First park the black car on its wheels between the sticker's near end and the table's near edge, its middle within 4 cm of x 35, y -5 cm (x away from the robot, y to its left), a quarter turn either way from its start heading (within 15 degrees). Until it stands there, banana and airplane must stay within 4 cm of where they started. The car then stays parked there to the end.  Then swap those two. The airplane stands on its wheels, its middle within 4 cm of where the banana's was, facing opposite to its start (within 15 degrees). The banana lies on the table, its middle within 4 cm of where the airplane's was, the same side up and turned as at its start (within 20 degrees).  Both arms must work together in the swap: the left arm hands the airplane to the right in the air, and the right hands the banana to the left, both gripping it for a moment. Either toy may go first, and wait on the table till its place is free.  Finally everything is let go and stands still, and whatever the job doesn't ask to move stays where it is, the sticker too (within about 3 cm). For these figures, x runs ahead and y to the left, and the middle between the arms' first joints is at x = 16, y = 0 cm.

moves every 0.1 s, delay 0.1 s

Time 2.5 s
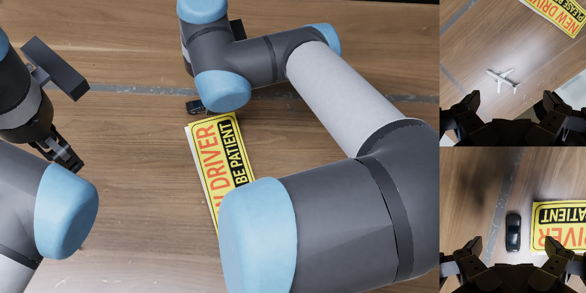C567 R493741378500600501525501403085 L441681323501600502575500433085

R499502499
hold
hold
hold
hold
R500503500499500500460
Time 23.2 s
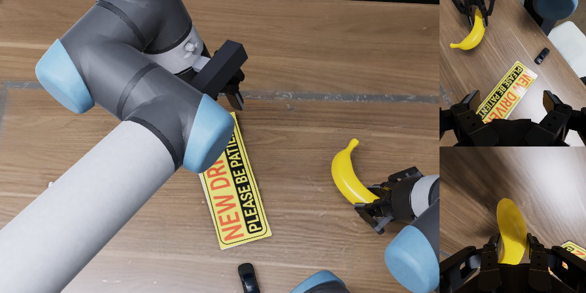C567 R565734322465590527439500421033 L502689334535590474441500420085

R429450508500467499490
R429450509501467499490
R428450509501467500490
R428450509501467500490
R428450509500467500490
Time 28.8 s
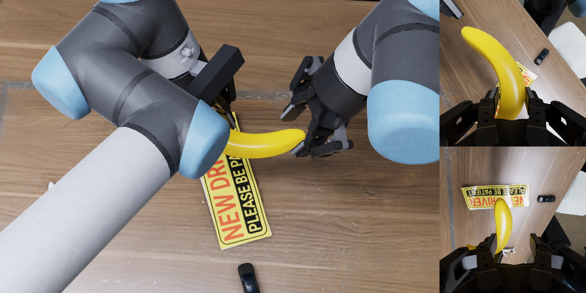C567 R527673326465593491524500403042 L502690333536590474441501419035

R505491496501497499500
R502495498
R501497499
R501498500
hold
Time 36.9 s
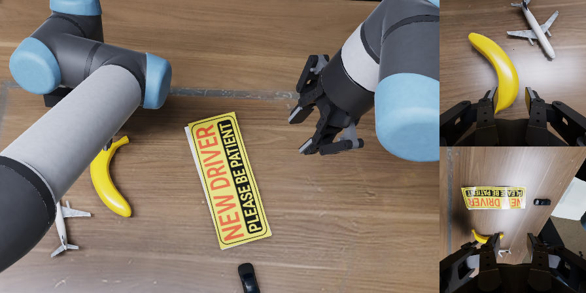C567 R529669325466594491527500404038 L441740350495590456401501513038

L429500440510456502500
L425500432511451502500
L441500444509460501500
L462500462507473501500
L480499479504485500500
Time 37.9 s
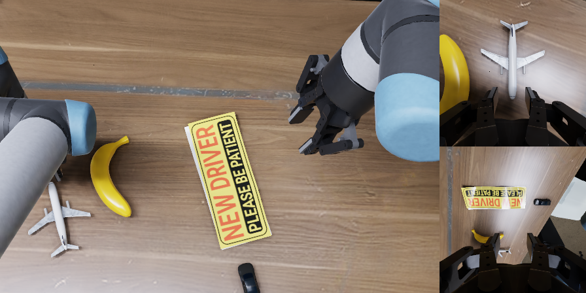C567 R529669325466594491527500404038 L419741332511594467405500468038

hold
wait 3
L501506499
L501512497
L502517495
L502519493
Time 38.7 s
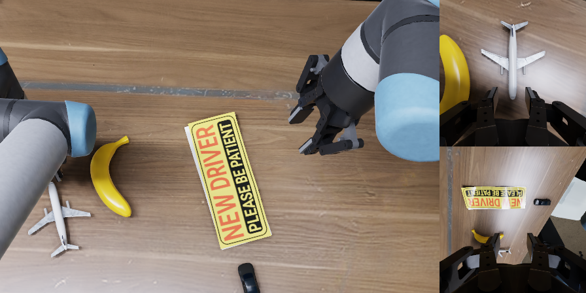C567 R529669325466594491527500404038 L419741332511594468405500468038

L503522492
L503523492
L503524491
L503523492
L502518493
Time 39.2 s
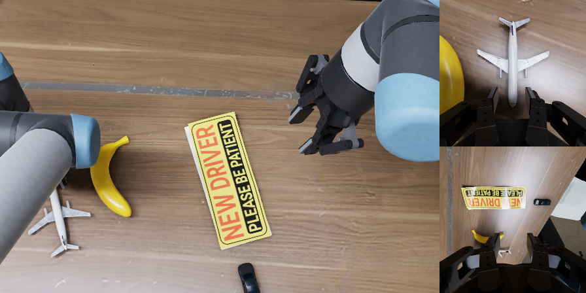C567 R529669325466594491527500404038 L420747330511594468405500468038

L501513495
L501508497
L500505498
L500503499500500500462
L500502499500500500462
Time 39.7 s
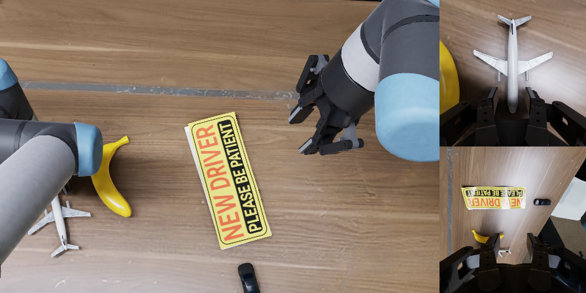C567 R529669325466594491527500404038 L420750329511594468405500468038

L500501499500500500462
hold
L500499500500500500477
L500499500500500500485
L500499500500500500485
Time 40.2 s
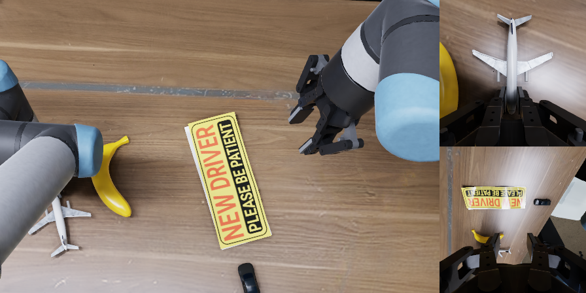C567 R529669325466594491527500404038 L420751329511594468405500468015

L500499500500500500485
L501484500
L502469500500499500490
L518456499500491500490
L534447499501482500490
L550445499501475500490
L561445499501470500490
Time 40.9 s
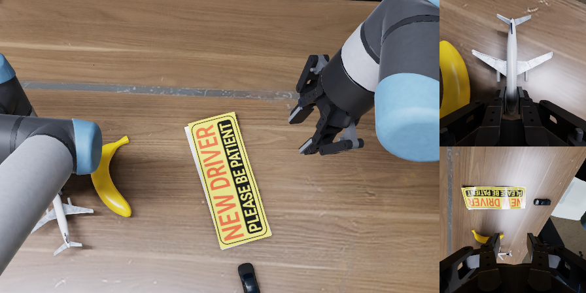C567 R529669325466594491527500404038 L424743328513594468408500462015

L568446498501468500490
L572447497501467500490
L573448496500466500490
L574448495500466500490
L574448495500466500490
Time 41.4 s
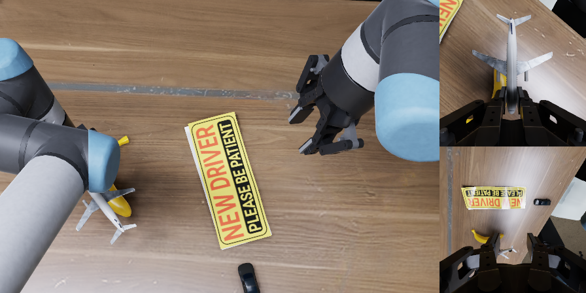C567 R529669325466594491527500404038 L444727327522594475425500434015

L574449495500466499490
L574449495500466499490
L574449495500466499490
L575449495500466499490
L575448495501466500490
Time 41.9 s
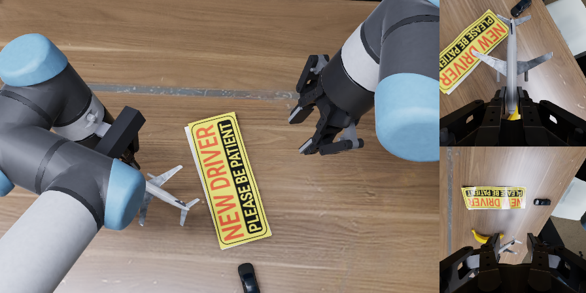C567 R529669325466594491527500404038 L466712324529594484453499412015

L575448496501466500490
L557459497501474500490
L557459498501474499490
L558457498501473499490
L564453498501471499490
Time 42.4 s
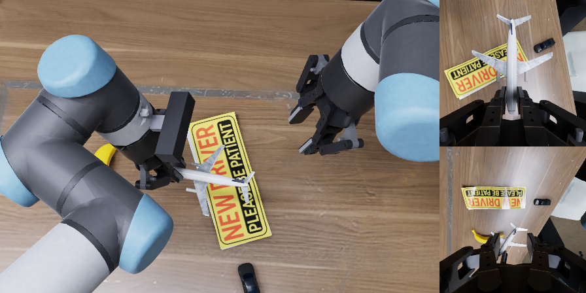C567 R529669325466594491527500404038 L486699322532594494483499401015

L568449498501468499490
L571447498501467499490
L561440498501470499490
L549434498501474499490
L533438499501482499490
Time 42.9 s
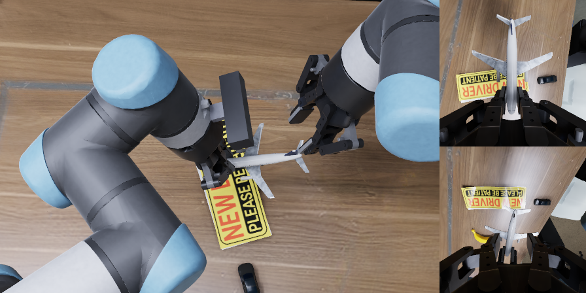C567 R529669325466594491527500404038 L505685320532595504515499401015

L519445499501489499490
L510460500501494499490
L504474500501497499490
L502484500
L501490501
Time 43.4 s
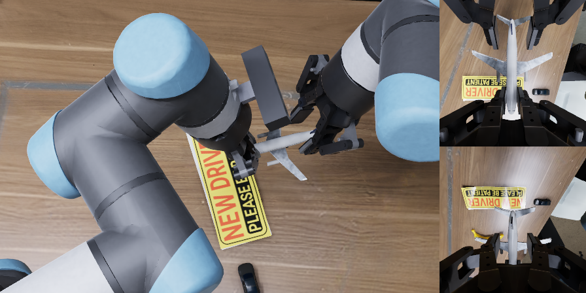C567 R529669325466594491527500404038 L512672320532594508527500404015

L500493501
L500495501
L500496501
L500497501
hold
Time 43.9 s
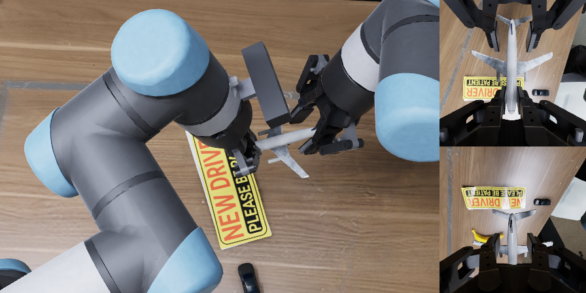C567 R529669325466594491527500404038 L512670320532594509527500404015

hold
hold
hold
hold
R500500500500501499462
R501501501500501499462
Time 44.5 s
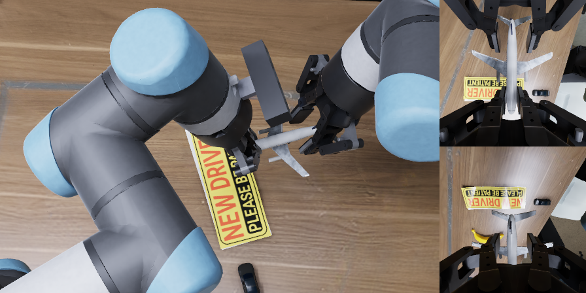C567 R529669325466594491527500404038 L512669320533594509527500404015

R501501501500501499462
hold
R501501500500500500472
R500501500500500500485
R500501500500500500486
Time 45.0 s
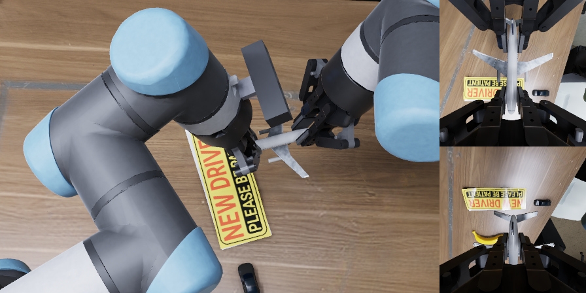C567 R529669325467594491526500404014 L512669320533594509527500404015

R500501500500500500486
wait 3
L500500500500500501522
L500500500500500501522
L500500500500500501522
L500500500500500500522
L497490498500500500513
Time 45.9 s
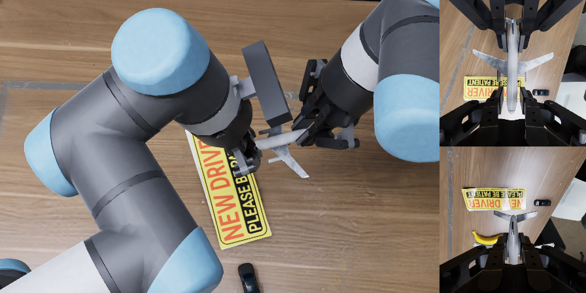C567 R529670325467594491527500404014 L512670320532594509527500404030

L494481497
L486465494
L478452492
L475451491500500499525
L474454490500500499525
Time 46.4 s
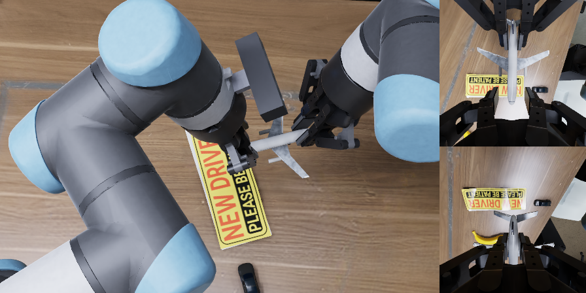C567 R529670325467594491527500404014 L509663319532594509527500404037

L480466492500500499525
L486478495500500499525
L492487497500501499511
L496492498
L498495498
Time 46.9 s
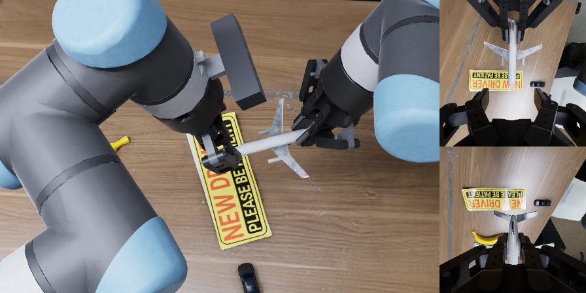C567 R529670325467594491527500404014 L503655318532594509527500404062

L499496499
L500497499
L500498499
hold
hold
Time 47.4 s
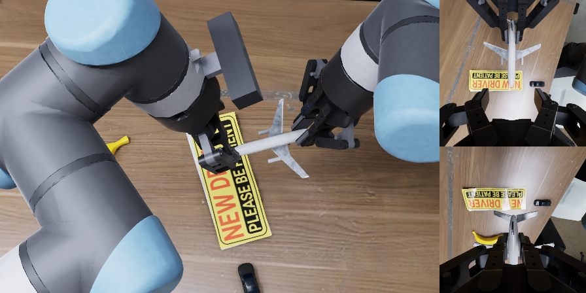C567 R529670325467594491527500404014 L503653317533594509527500404062

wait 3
R501501500
R504505503501497499490
R508512507501493499490
R514521511502488498490
R520531516503483497490
R525540520504478496490
R531549523504473495490
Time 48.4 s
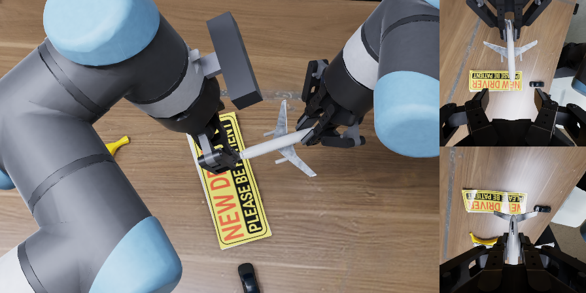C567 R532674327469595490535501406014 L503653317533594509527500404062

R535556524504469495490
R539563524504465494490
R542568523504461495490
R545572521503459495490
R547575518502457495490
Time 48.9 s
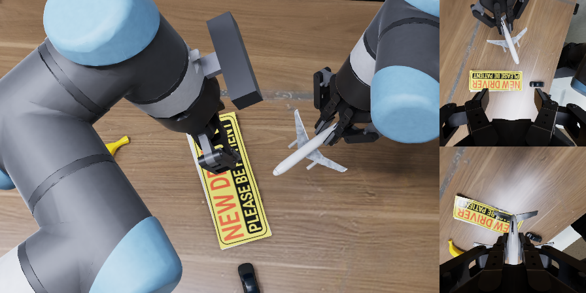C567 R542690334479597486564503423014 L503653317533594509527500404062

R548577515500455495490
R548578511499454496490
R547577507497454497490
R546575503496454498490
R544572499495455498490
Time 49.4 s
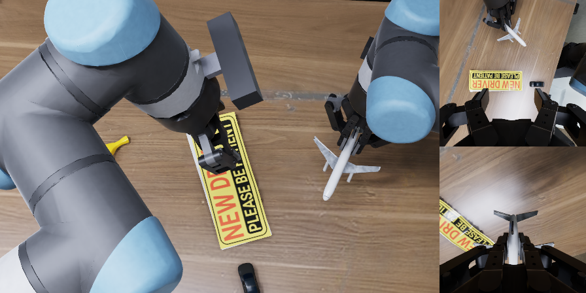C567 R557713338492597479592499460014 L503653317533594509527500404062

R542568496494457499490
R539564493494459499490
R536558491493462500490
R532552489493466500490
R528545489493470501490
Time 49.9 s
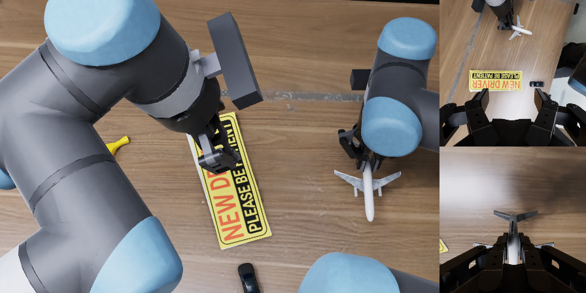C567 R569732336503596473600498503014 L503653317533594509527500404062

R523538489493474501490
R518530490494479501490
R513522492496485500490
R508515495497491500490
R505509497498495500490
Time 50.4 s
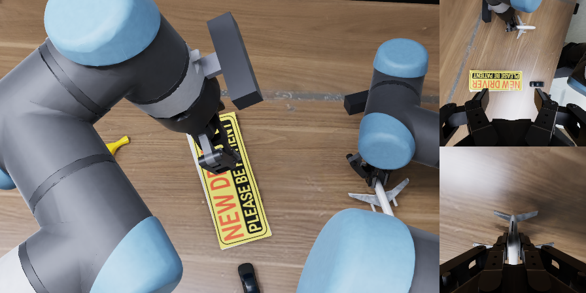C567 R575742333510595469596500528014 L503653317533594509527500404062

R503505498
R502503499
R501502499
R501502499
R501502499
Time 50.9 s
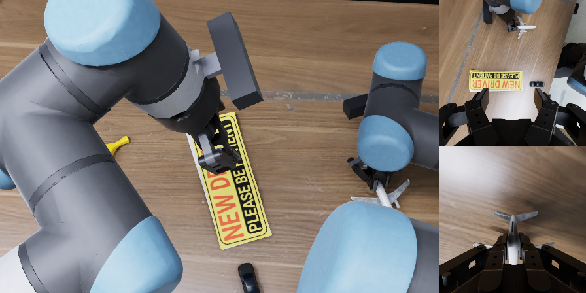C567 R576744333511594468595500532014 L503653317533594509527500404062

hold
hold
L499504503500498501500
L496515511498492501500
L491532522496483503500
L482554535493473504500
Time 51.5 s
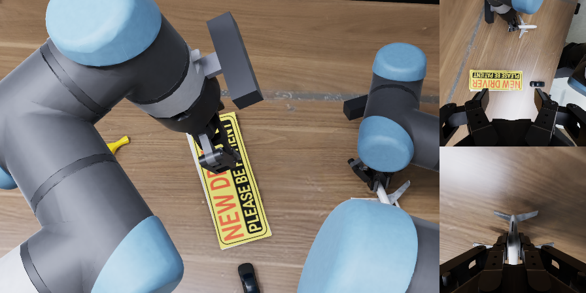C567 R576745332511594467595500532014 L503655318532594509529500404062

L471576546490462505500
L457596554488452506500
L442612556486444507500
L450590543489455505500
L438598538489451506500
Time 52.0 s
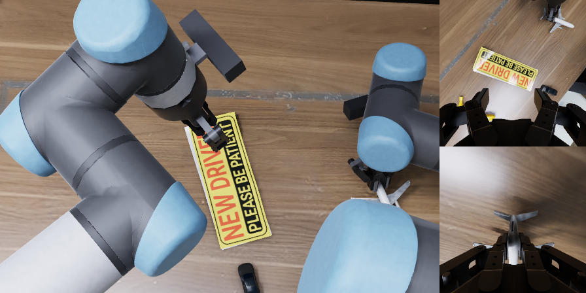C567 R576745332511594467595500532014 L494677332522597510564493423062

L426604530489448506500
L439584522491458505500
L427592515490453505500
L420595507490450506500
L411600498490446506500
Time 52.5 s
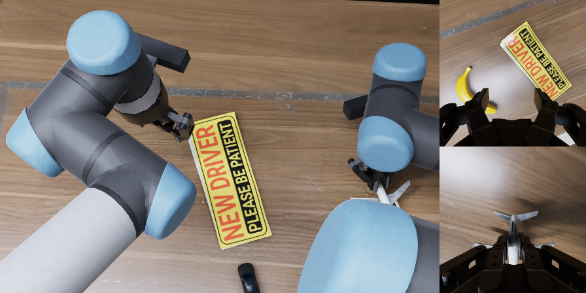C567 R576745332511594467595500532014 L475706342512599508593492463062

L428579495492457505500
L429574488492458505500
L435566483493462505500
L441558481494466505500
L453546483495473504500
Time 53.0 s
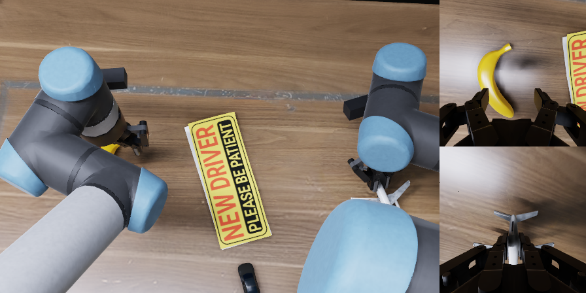C567 R576744332511594467595500532014 L453730341503600503599497510062

L468531487497482503500
L481518492498489501500
L490510496499494501500
L495505498500497500500
L497503499
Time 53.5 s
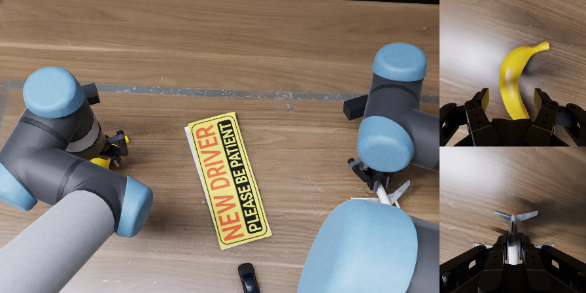C567 R576744332511594468595500532014 L444739338500600500596500529062

L498502499
L499501500
hold
hold
hold
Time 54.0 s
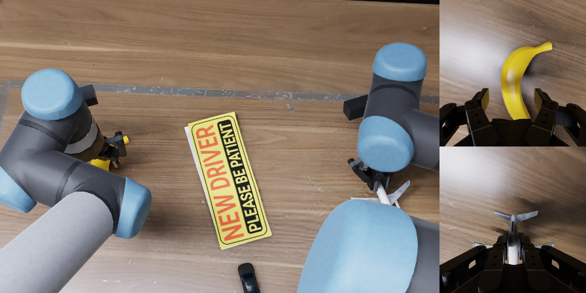C567 R576744332511594467595500532014 L443740338500600500596500530062

R500503501 L500505500
R500506501 L500511500
R500509501 L499517501
R500512501 L499520501499501500500
R500513500 L499522501
R499514499 L499523500
R499515499 L499524500
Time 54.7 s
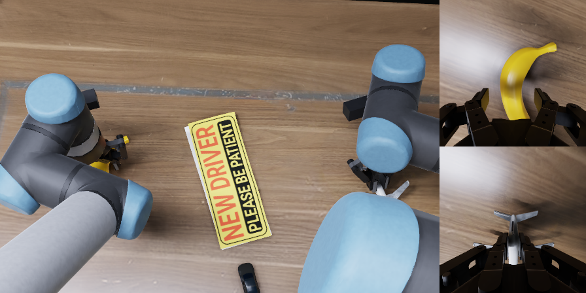C567 R576746333511594468595500532014 L443745338500600500596500529062

R499515499 L500524500
R499512499 L500518500
R499509499 L500512500
R499506499 L500507500
R499504499 L501503500
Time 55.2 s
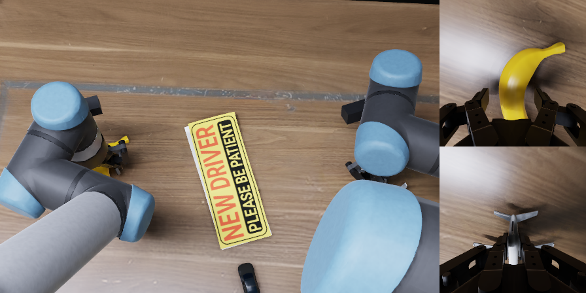C567 R576750333511594468595500532014 L442751338500600499596500529062

R499503499500500500522 L501501500500501500460
R500502499501500500522 L501500500500501500460
R500500500501500500522 L501499500500500500460
R500499500501500500522 L500498500
R500499500500500500519 L500498500500500500460
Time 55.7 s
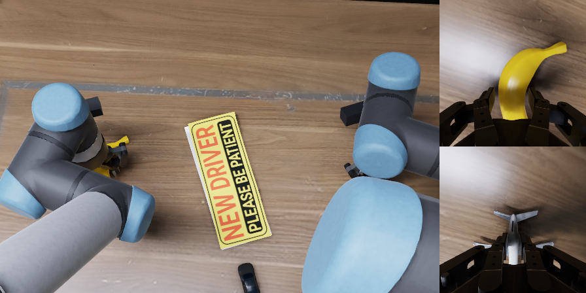C567 R576751333511594468595500532024 L442752338500600499596500529042

L500498500500500500463
R501498501 L500498500500500500464
R501498501 L500498500500500500464
R498479507 L498485498
R496461513 L496472496
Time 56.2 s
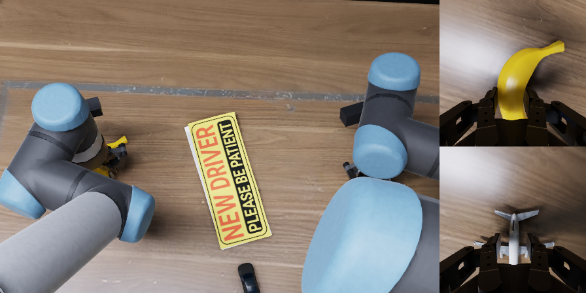C567 R576751332511594468595500532036 L442751338500600499596500529036

R493444519 L495460495
R491432523 L493452494
R492445519 L495461495
R494461513 L496472497
R496477508 L498484498
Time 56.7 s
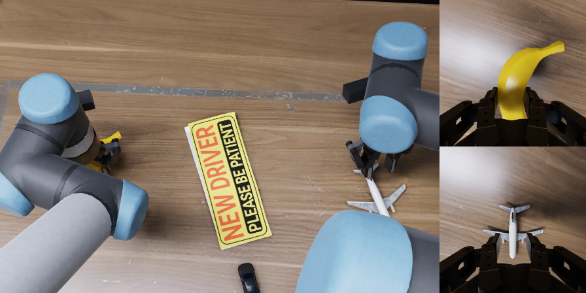C567 R574736337511594468595500532036 L441741336500600499596500529036

R498488504 L499491500
R499494502 L499495501
R499497501 L499497501
R500499501 L500498502
hold
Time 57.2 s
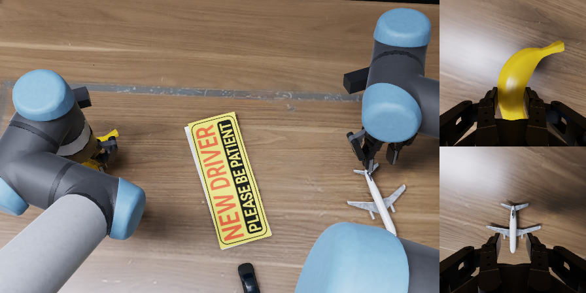C567 R574732339511594468595500532036 L440738336500600499596500529036

hold
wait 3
L486505488500498500490
L459514461500494500490
L435524432500491500490
L431527423500490500490
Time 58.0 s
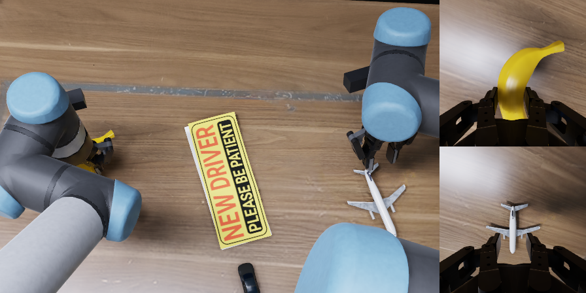C567 R574731339511594468595500532036 L437739334500600500595500530036

L446522437500492500490
L465515456500495500490
L481509475500497500490
L491505486
L496503493
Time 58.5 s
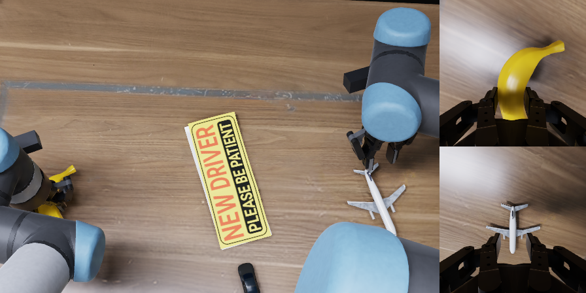C567 R574732339511594468595500532036 L422744318500600500593500537036

L498502495
L499501497
hold
hold
hold
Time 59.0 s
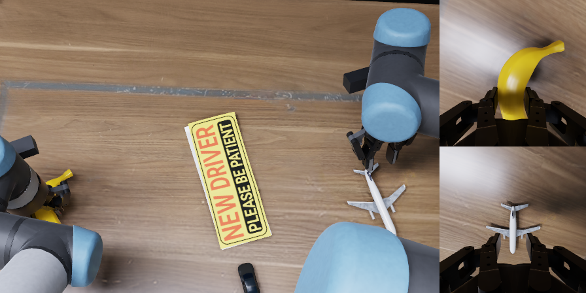C567 R574732339511594468595500532036 L421745317500600500593500538036

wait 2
L501506501
L501512501
L501518501
L501522501
L500519501
L500514500
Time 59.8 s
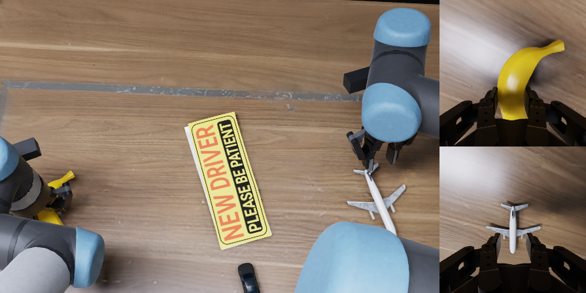C567 R574732339511594468595500532036 L421748317500600500593500538036

L500508500
L500505500
L500503500
L500502500500500500522
L500501500500500500522
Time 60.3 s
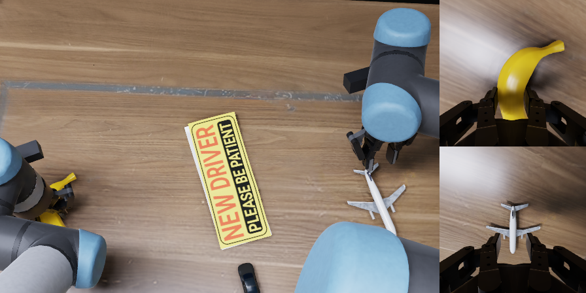C567 R574732339511594468595500532036 L421751317500600500593500538036

L500500500500500500522
L500500500500500500522
L500487500500500500516
L500475500
L500455500
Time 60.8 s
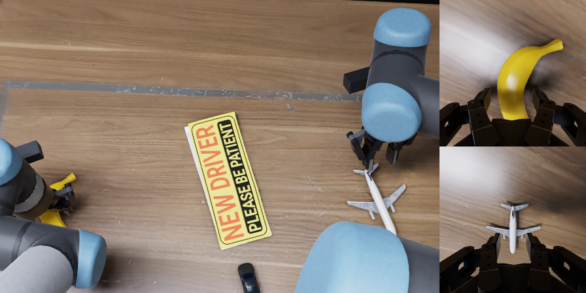C567 R574732339511594468595500532036 L421751317500600500593500538058

L500438501
L500434501
L500435501
L500451500
L500467500
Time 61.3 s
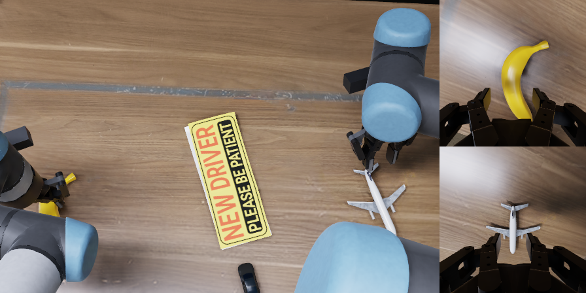C567 R574732339511594468595500532036 L421735317500600499593500538058

L500480500
L500489501
L500493501
L501495501
L501496501
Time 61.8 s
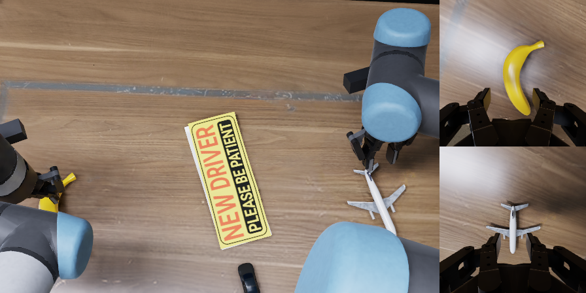C567 R574732339511594468595500532036 L421729317500600499593500538058

L500498501
hold
hold
hold
hold
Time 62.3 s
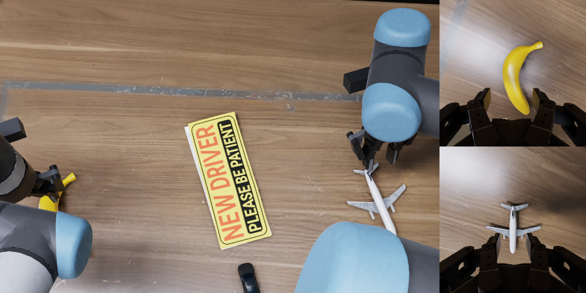C567 R574732339511594468595500532036 L421728317500600500593500538058

hold
hold
hold
hold
hold
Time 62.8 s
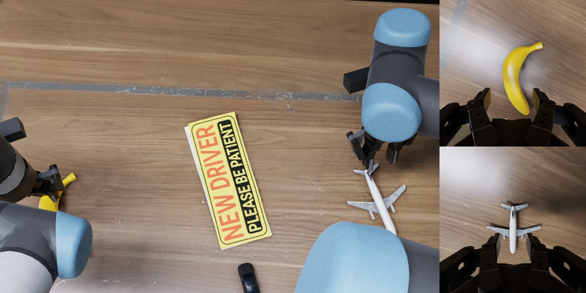C567 R574732339511594468595500532036 L421728317500600500593500538058

hold
hold
hold
hold
hold
